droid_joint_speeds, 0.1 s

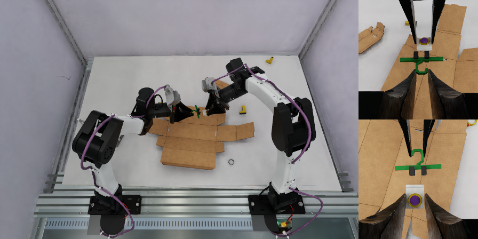R joints 18 113 91 -55 -56 -73, 348 -63 123, -14 82 -56, 99 15 -3, 25. L joints -23 105 47 47 57 11, 341 9 123, 16 -98 -10, -99 -16 -1, 16. Camera -167 21 946, 50 4 -87, 0 -100 -4

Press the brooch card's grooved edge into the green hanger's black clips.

[-0.01, -0.02, -0.04, 0.03, -0.02, -0.02, 1.00, 0.00, -0.01, -0.01, -0.01, 0.00, 0.00, 1.00]
